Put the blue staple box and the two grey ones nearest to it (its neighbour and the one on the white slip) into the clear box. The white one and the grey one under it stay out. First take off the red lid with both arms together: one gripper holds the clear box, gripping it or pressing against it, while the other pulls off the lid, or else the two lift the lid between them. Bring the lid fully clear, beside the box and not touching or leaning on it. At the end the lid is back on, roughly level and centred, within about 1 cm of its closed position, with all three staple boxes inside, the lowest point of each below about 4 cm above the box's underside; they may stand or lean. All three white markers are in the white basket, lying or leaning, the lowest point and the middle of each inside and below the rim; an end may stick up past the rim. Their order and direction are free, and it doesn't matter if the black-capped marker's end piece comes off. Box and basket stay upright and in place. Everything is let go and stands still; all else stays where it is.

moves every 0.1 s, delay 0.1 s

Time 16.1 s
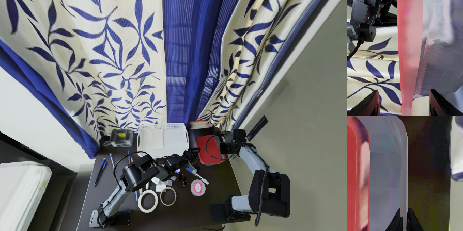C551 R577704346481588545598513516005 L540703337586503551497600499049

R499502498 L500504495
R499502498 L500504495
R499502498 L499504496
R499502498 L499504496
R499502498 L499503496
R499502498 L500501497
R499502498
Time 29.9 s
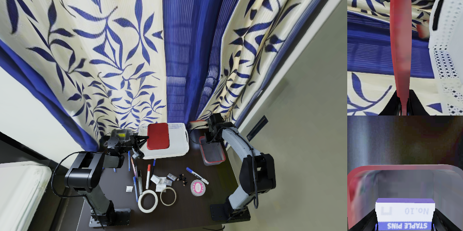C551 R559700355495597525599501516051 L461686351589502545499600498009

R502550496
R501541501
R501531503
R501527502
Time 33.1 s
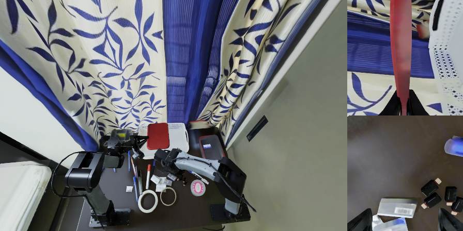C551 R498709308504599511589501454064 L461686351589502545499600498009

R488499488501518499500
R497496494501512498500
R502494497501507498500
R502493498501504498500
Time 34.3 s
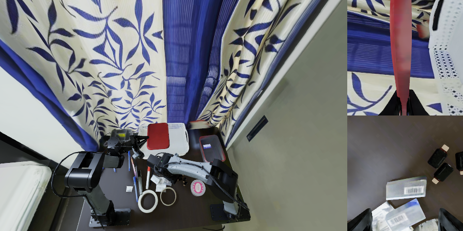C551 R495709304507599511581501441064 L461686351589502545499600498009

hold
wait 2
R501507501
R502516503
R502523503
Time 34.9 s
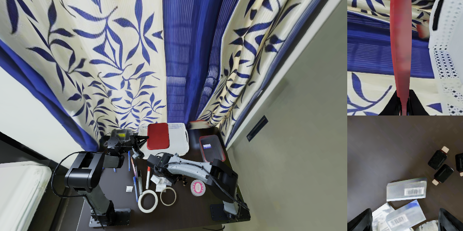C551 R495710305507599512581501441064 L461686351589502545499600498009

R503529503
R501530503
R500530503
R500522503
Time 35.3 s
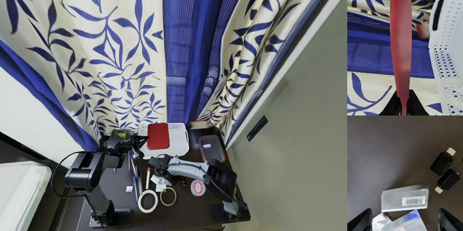C551 R496717304507599511581501441064 L461686351589502545499600498009

R500515503
R501510503
R502509502
R503509501
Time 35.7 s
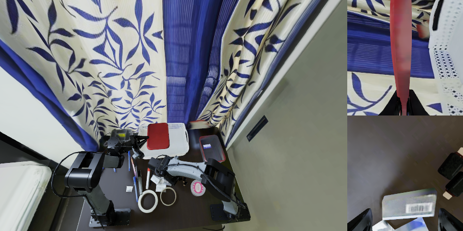C551 R495718305506599512581502441064 L461686351589502545499600498009

R504509501
R504508501
R503505501
R501502501
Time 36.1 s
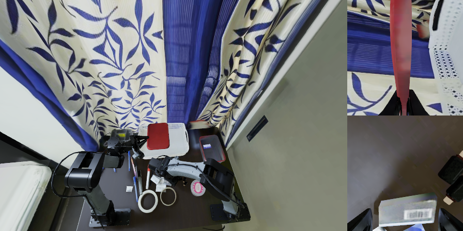C551 R496720305507599511581501441064 L461686351589502545499600498009

hold
hold
hold
R500500499499500500468
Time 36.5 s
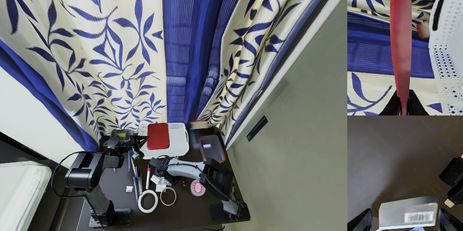C551 R496720305507599512581501442064 L461686351589502545499600498009

R500500499499500500468
R500500500499500500482
R500500499499500500489
R500500499500500500489
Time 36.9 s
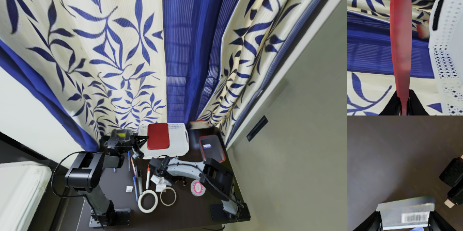C551 R496720305507599512581501442044 L461686351589502545499600498009

R500500499500500500489
R501487499
R501473500
R514459507500496499490
R523446517502491501490
R542441527503485502490
R554442533505479501490
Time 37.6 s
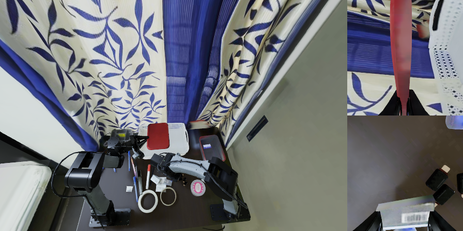C551 R504708312506599512585502447044 L461686351589502545499600498009

R564451535505474499490
R568460534505471497490
R568467536505468497490
R566471537505466497490
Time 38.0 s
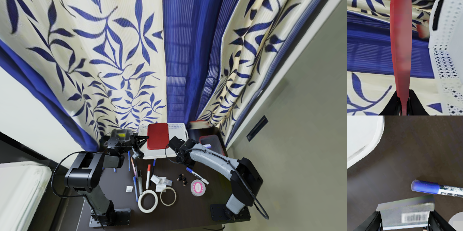C551 R523698324504599515592503462044 L461686351589502545499600498009

R565476538506465497490
R563481538506463498490
R558486536506463499490
R553488539507464501490
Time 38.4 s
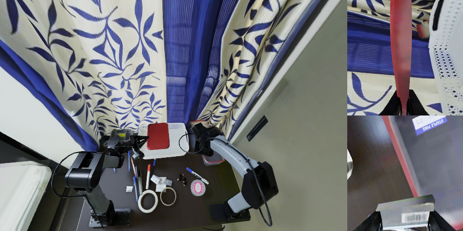C551 R548694336503599516599499486044 L461686351589502545499600498009

R537488534508468502490
R525488531508472502490
R507488524508478503490
R496488520508485503490
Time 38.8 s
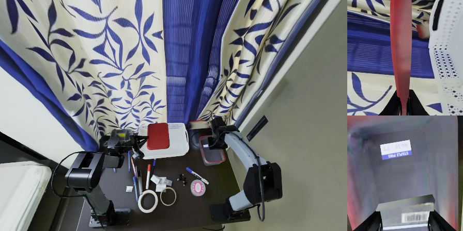C551 R562694343499598517600499508044 L461686351589502545499600498009

R491489515507490503490
R492488513507494503490
R492488513507497503490
R493488513507498503490
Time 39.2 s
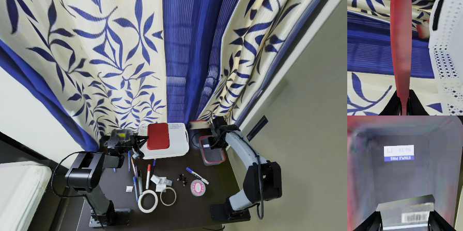C551 R562693344497598518599500516044 L461686351589502545499600498009

R494490512506499503490
R496492508505499502490
R497495504
R499497501
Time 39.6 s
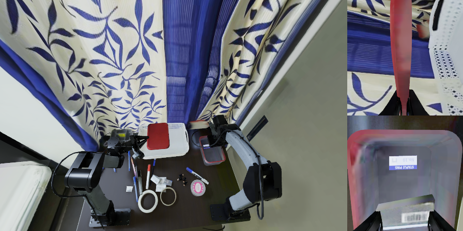C551 R560692347495597522599501517044 L461686351589502545499600498009

R500497500
R500497499
R500498499
R501498499
R501498499
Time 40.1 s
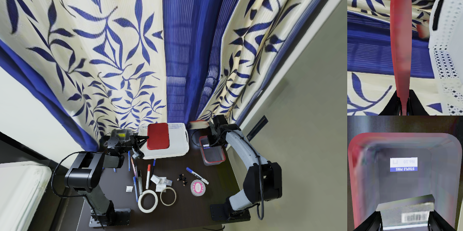C551 R560691347495597523599502517044 L461686351589502545499600498009

hold
hold
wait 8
R500514499
R499526498
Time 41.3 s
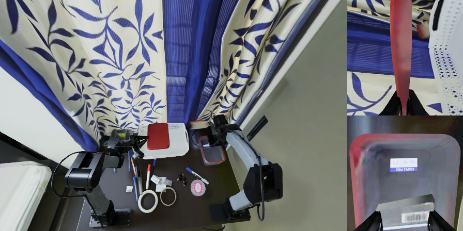C551 R560691347494597524599502517044 L461686351589502545499600498009

R499546498
R499556501
R499554506
R498550510
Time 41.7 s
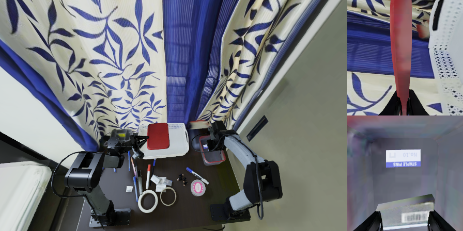C551 R561705344495598521599502517044 L461686351589502545499600498009

R498541511
R498535510
R498524508
R499516505
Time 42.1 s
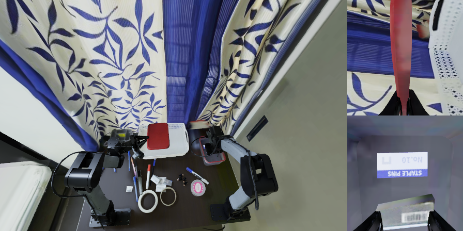C551 R561715346495597523599502517044 L461686351589502545499600498009

R499510503500500500516
R499510500499500500516
R500510498498500500512
R500511497
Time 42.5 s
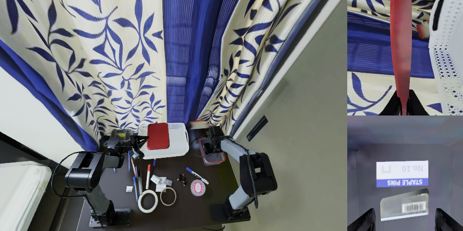C551 R560715347494596526599501517058 L461686351589502545499600498009

R500510497
R500507496
R500490498
R500475499
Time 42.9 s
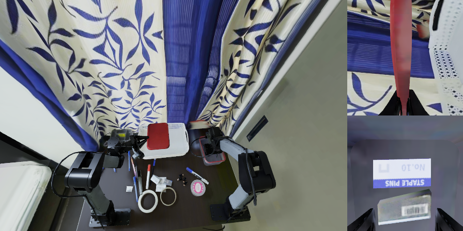C551 R560718346495597523599502517058 L461686351589502545499600498009

R499451500
R499428503
R490419496502501500500
R481425482499502500500
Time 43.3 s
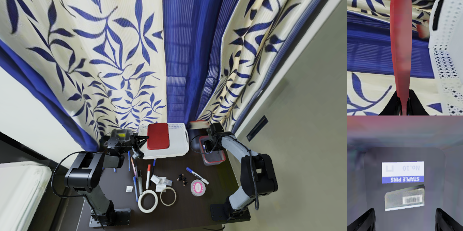C551 R560702350494596526599502517058 L461686351589502545499600498009

R462456460495505499500
R449482448492508499500
R443500443492512499500
R445507445494516499500
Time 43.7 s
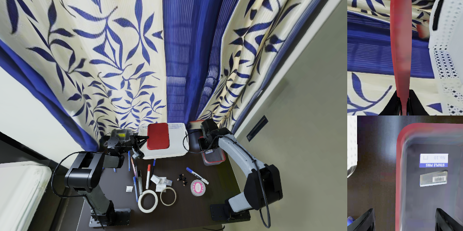C551 R541692338493597522598503519058 L461686351589502545499600498009

R449510450495520499500
R450510454497523499500
R449513457498525499500
R449519458497525498500
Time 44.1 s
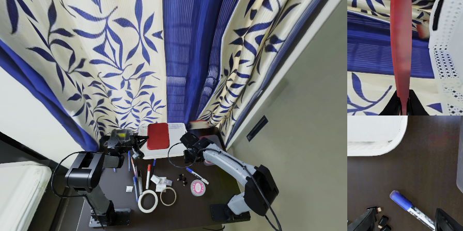C551 R521697320495598518600504508058 L461686351589502545499600498009

R448519460497525498500
R446515464498525499500
R446511467500524500500
R449510468500523500500
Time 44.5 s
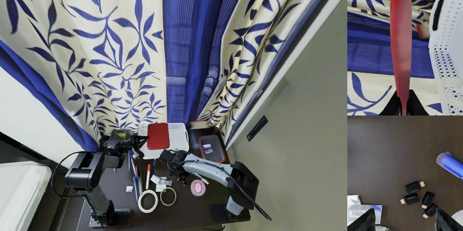C551 R502705305500599513600502492058 L461686351589502545499600498009

R461508475500520500500
R471505481500517499500
R487499490500513498500
R497496496500509498500
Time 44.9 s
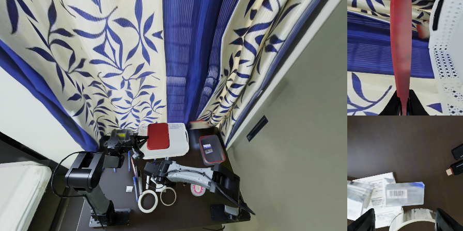C551 R489709298500599513597503478058 L461686351589502545499600498009

R504495499500506498500
R506495499500504497500
R505495499500502497500
R505495499500502497500
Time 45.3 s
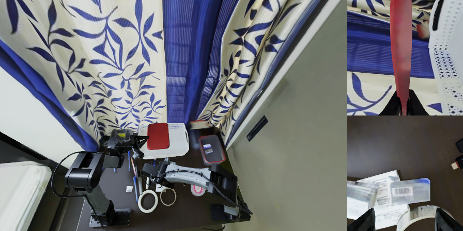C551 R489709297501599513596503473058 L461686351589502545499600498009

R504495500
R503497500
R502499500
hold
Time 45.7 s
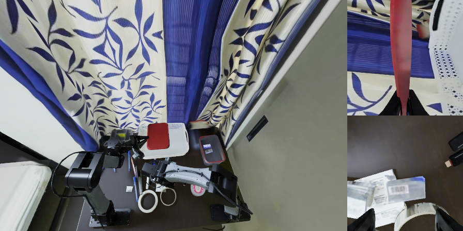C551 R490708297503599512596501472058 L461686351589502545499600498009

hold
hold
hold
R500508503500495500500
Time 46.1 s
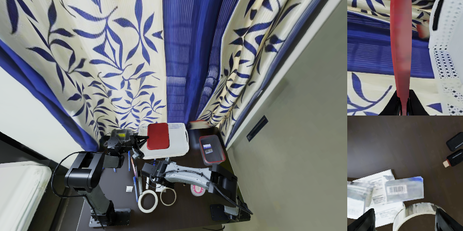C551 R490708297503599512596500472058 L461686351589502545499600498009

R501516505500491500500
R501523505500490501500
R503529505500490500500
R501529504500493500500
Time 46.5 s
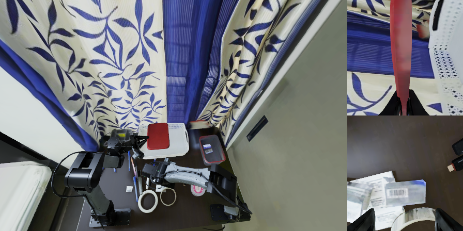C551 R490712297503599513598500479058 L461686351589502545499600498009

R499527505500496501500
R499519505500498502500
R500512505
R501506504
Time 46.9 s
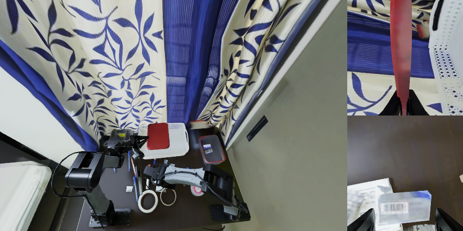C551 R490718297502599513598500482058 L461686351589502545499600498009

R502505504
R503505503
R504505502
R503504502
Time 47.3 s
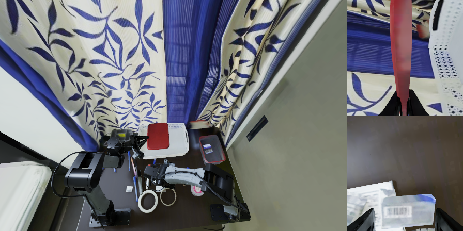C551 R490719298502599513598501482058 L461686351589502545499600498009

R501502500
hold
hold
hold
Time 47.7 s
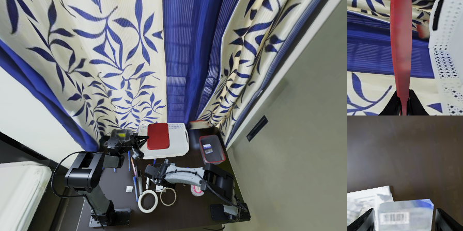C551 R490719298501599513599501483058 L461686351589502545499600498009

hold
R500500499500500500474
R500500499500500500474
R500499499500500500482
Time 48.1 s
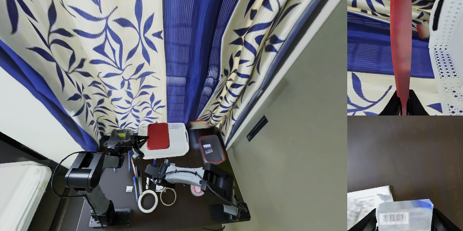C551 R490719298501599513599501483050 L461686351589502545499600498009

R500499499500500500483
R500500499500500500483
R500488499
R501476500
R511462506501498500490
R519449512502497501490
R536445523503495502490
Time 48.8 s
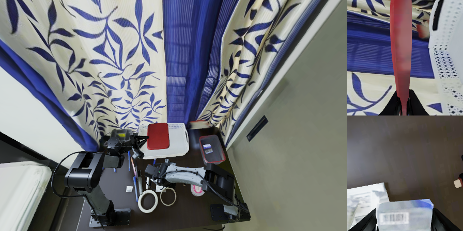C551 R493714299503599512599499484050 L461686351589502545499600498009

R551448531504492501490
R562458533504490499490
R568466532503488497490
R567471532504486497490
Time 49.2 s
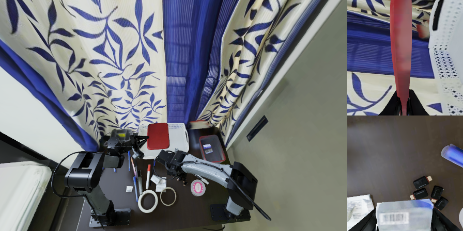C551 R510700311499599515599503487050 L461686351589502545499600498009

R565473532504485497490
R565477532504484498490
R564481533504483498490
R564487533504482499490
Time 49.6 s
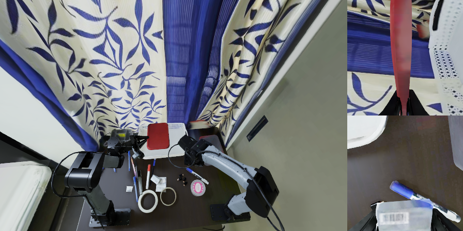C551 R532693323499598518600502494050 L461686351589502545499600498009

R562490533504481499490
R556492532505480500490
R550493534506480501490
R537493529507482501490
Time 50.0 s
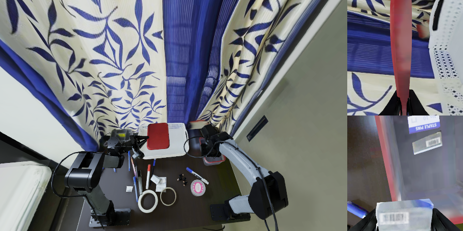C551 R554692333499598518600501503050 L461686351589502545499600498009

R526493525507484501490
R510494519506487501490
R500494515505491502490
R496494512504494502490
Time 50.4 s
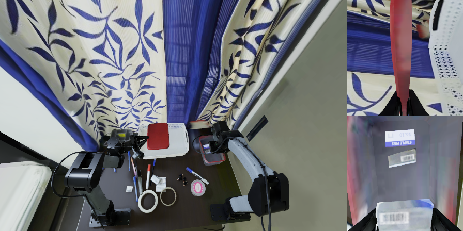C551 R562692337497598520599500514050 L461686351589502545499600498009

R496493511504497502490
R497493511504498502490
R497493511504499502490
R498493511504499502490
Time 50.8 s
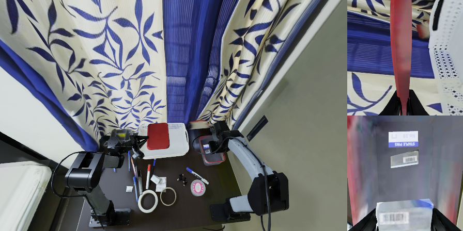C551 R561692338496598521599501517050 L461686351589502545499600498009

R499495508503500501490
R499497504
hold
hold
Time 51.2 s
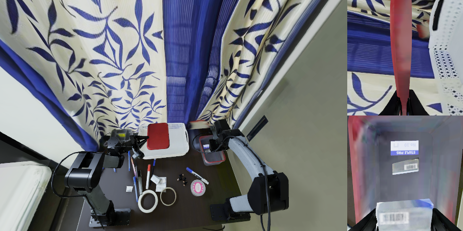C551 R561691340495597523599501517050 L461686351589502545499600498009

hold
R500513500
R500525501
R500545499
R500560497
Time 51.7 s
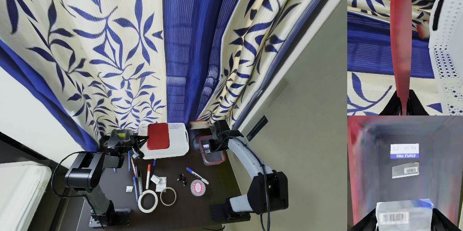C551 R561696340495597524599501517050 L461686351589502545499600498009

R500558498
R500549503
R499536507504500501490
R499530507505500501490
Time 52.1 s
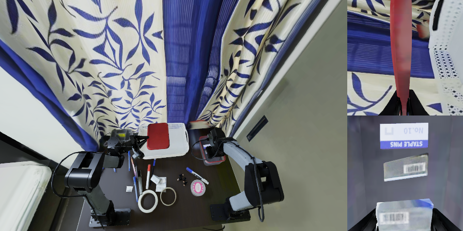C551 R561714339495598521599502517050 L461686351589502545499600498009

R500520503503500500490
R500511500
R501505499501501500514
R501505496500501500510
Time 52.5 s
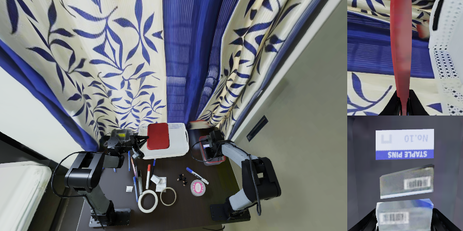C551 R561717341494597524598502517051 L461686351589502545499600498009

R501505494499500500508
R501506493
R501505493
R501503495
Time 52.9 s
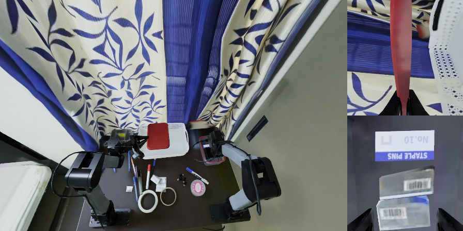C551 R561718340494597524598502517060 L461686351589502545499600498009

R501490497
R501478499
R501458500
R500439503
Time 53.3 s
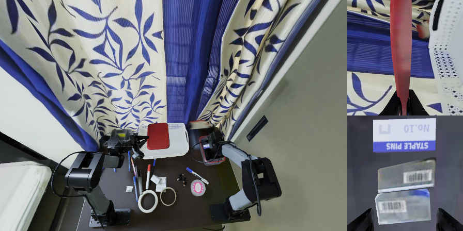C551 R561715339495597522599502517060 L461686351589502545499600498009

R501426503
R502423496
R509432492488500498460
R515440490478500497460
